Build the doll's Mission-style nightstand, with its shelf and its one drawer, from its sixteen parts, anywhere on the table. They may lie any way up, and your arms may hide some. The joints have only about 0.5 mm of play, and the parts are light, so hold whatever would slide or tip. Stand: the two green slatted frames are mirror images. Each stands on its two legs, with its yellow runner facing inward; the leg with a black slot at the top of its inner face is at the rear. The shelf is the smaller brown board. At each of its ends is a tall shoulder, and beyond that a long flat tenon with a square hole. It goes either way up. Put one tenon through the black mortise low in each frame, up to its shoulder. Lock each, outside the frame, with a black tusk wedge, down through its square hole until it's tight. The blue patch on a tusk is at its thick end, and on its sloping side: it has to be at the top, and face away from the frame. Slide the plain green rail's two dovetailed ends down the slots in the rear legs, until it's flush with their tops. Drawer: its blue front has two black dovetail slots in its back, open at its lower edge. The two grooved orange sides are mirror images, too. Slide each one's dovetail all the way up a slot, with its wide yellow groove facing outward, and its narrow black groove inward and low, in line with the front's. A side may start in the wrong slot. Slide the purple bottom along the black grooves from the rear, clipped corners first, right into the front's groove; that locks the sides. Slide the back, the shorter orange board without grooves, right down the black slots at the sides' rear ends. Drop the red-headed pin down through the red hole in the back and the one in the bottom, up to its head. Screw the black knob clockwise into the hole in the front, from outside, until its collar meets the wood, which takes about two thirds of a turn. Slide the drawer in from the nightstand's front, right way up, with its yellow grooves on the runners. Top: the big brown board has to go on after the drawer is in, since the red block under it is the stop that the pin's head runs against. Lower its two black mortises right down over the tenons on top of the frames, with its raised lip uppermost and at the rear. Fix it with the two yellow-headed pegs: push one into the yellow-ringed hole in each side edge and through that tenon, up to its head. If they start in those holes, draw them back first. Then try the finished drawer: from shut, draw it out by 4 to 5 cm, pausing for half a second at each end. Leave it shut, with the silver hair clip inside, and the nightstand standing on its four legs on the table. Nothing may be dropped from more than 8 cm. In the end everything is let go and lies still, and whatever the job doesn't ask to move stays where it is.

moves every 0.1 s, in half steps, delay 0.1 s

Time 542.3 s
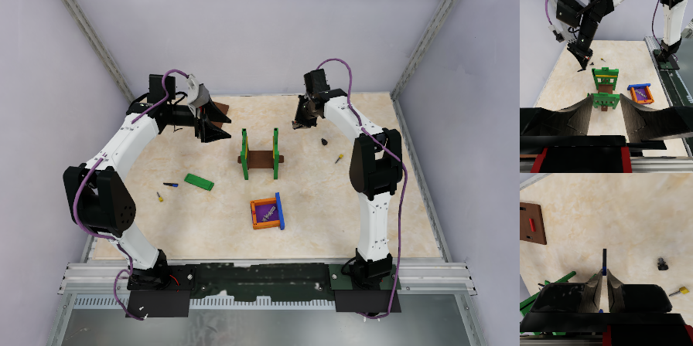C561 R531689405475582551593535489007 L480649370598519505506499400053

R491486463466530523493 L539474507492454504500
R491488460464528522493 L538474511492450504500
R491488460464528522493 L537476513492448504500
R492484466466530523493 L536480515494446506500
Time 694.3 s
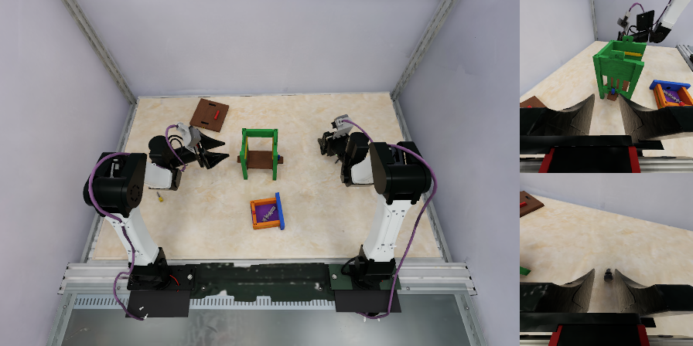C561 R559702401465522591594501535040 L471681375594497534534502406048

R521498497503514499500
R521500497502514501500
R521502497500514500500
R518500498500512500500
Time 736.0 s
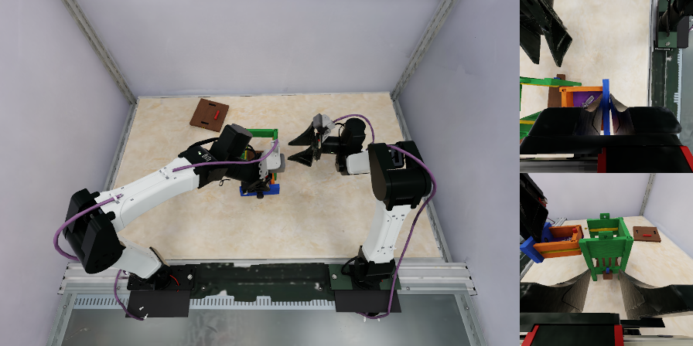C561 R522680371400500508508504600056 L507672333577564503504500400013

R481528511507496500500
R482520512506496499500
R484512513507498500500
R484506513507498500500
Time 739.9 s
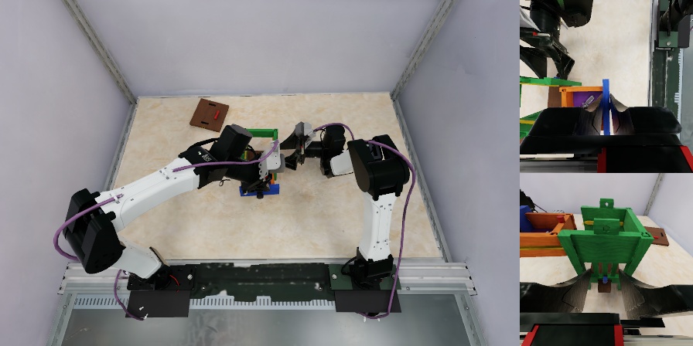C561 R511689372400500505505498600056 L507672333577564504505500400013

R500502500496500499476
R500502500497500501482
R501502498497500501489
R501500498498500499489
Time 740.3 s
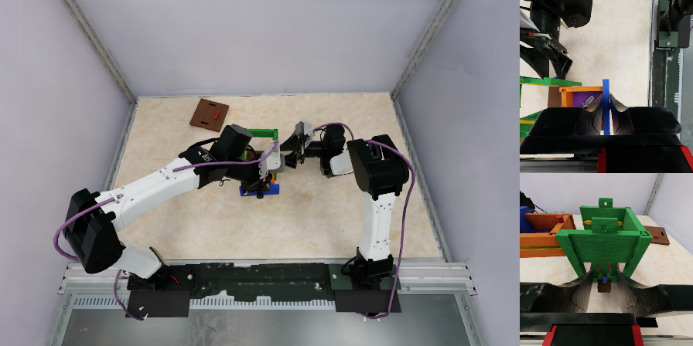C561 R511689373400500505505499600044 L507672333577564504505500400013

R501500498498500499489
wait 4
L501500503
L501500506
L501500510
L501500513
L503498514
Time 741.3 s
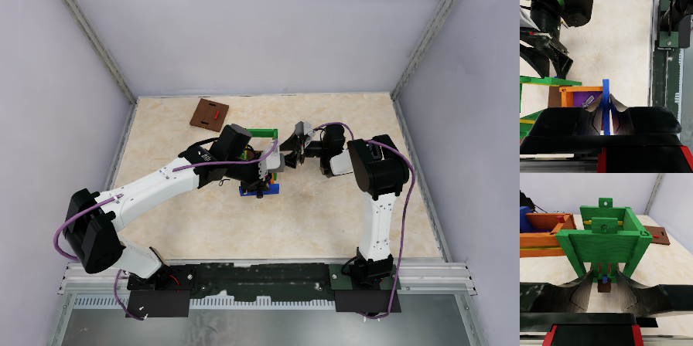C561 R511689373400501505505499600044 L506672334577564504506500400013

L506498513
L508498513
L510496514
L509494516
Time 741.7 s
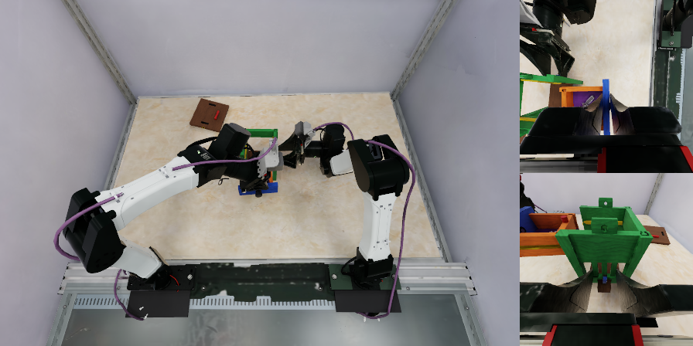C561 R511689373400501505505499600044 L506673335576564505507499400013

L510490517
L510488514501506498490
L512488508501506498490
L512490503501508498490
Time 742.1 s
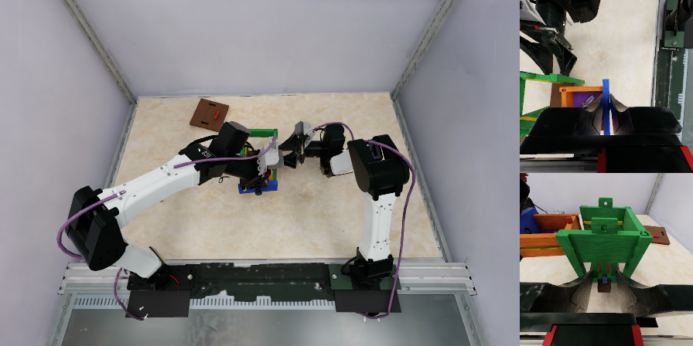C561 R511689373400501505505500600044 L506673337576564506508500400013

L512492501501506498490
L511490502501506498490
L510492499500506500490
L507494497
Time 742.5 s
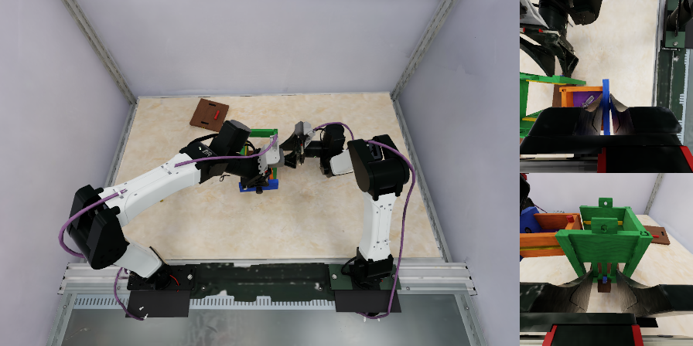C561 R511689373400501505505500600044 L507672338577564506507501400013

L503498495
L499502494
hold
hold
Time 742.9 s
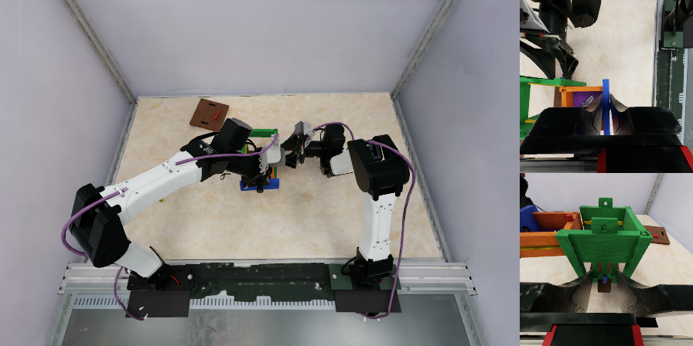C561 R511689373400501505505500600044 L507672337577564504505500400013

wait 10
L502500501498504499490
L502500501500506500490
L499500502500510500490
L498500503501510498490
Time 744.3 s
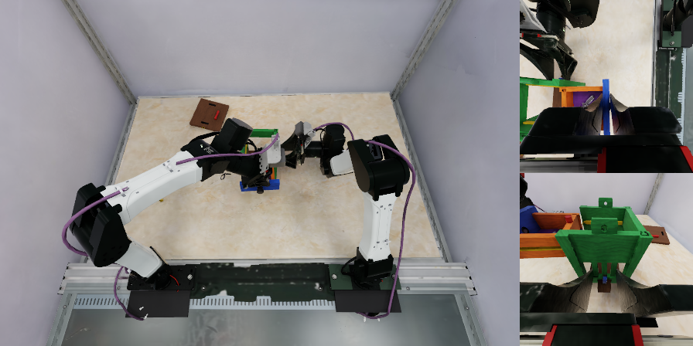C561 R511689373400501505505500600044 L507672337577564502503500400013

L495498504501510498490
L492498504501510498490
L492498504502512501490
L492498504502512501490
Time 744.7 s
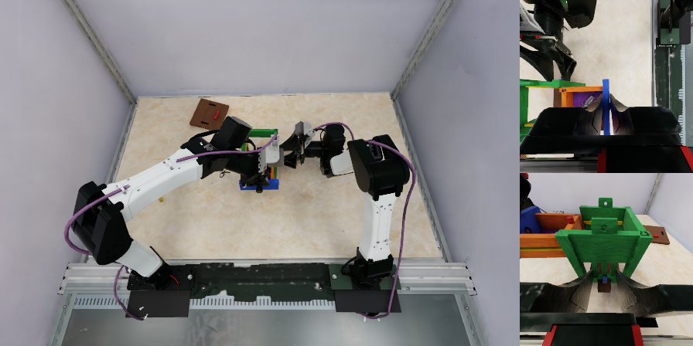C561 R511689373400501505505500600044 L506672338577564499499500400013

L494500506500510500490
L494500506500508500490
L496500507
L499500509
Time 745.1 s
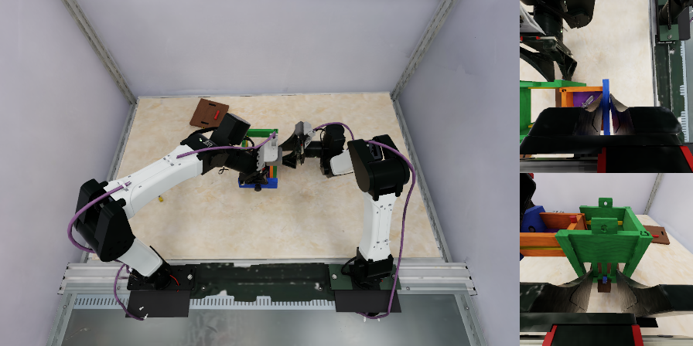C561 R511689373400501505505500600044 L506672338577564497496500400013

L497500508
L498500503
hold
hold
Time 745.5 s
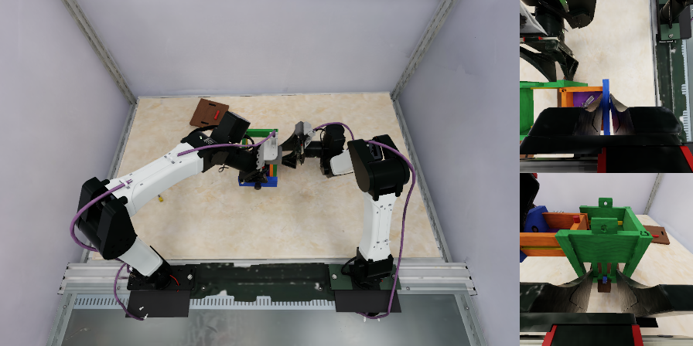C561 R511689373400501505505500600044 L506672340577564496495500400013

hold
L499500504
L499500509
L501500513
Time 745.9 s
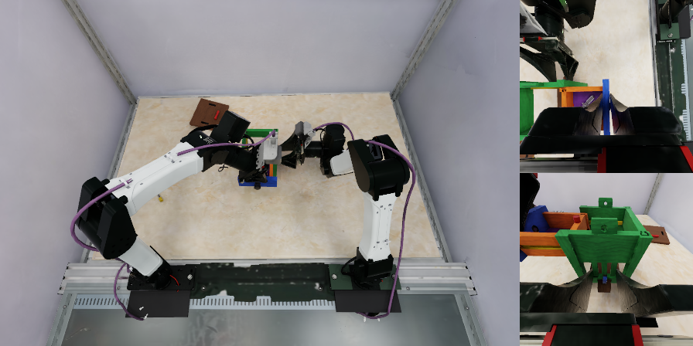C561 R511689373400501505505500600044 L506672340577564496494500400013

L501500513
L501502513
L501500513
L500500514
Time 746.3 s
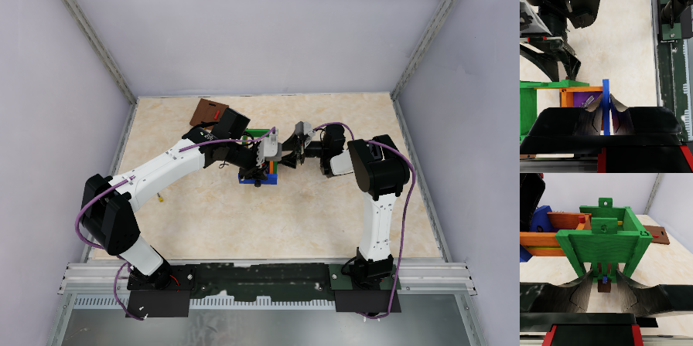C561 R511689373400501505505500600044 L506672342577564496495500400013

L500500514
L499502509
hold
hold
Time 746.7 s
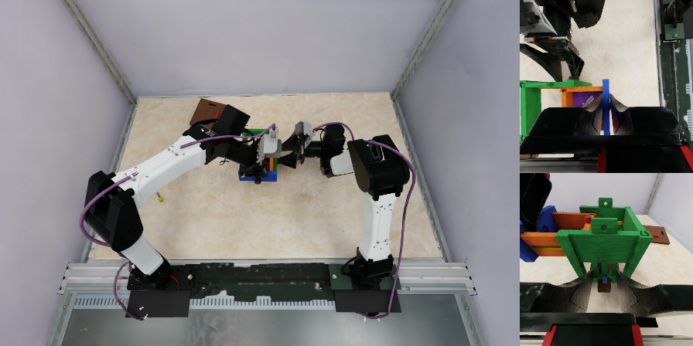C561 R511689373400501505505500600044 L506672344577564496495500400013

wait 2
L501500503
L500500507
L501500513
L500500514
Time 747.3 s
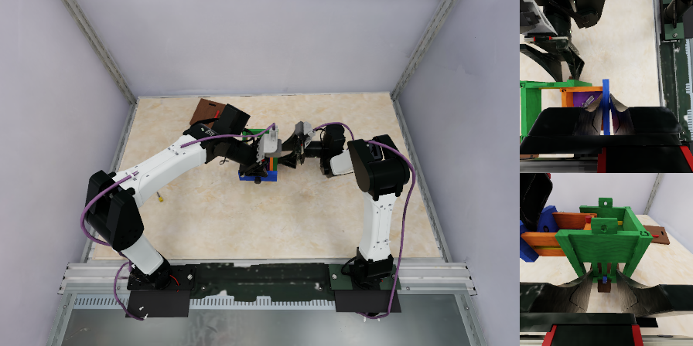C561 R511689373400501505505500600044 L506672345577564495494500400013

L502502516
L500502514
L500502514
L500500514
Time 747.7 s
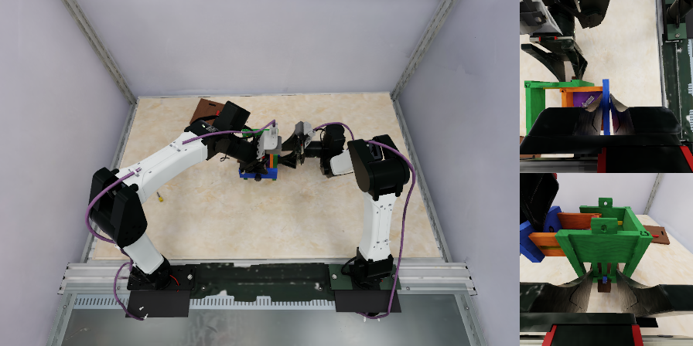C561 R511689373400501505505500600044 L506672347577564496494500400013

L501500510
L499502504
hold
hold
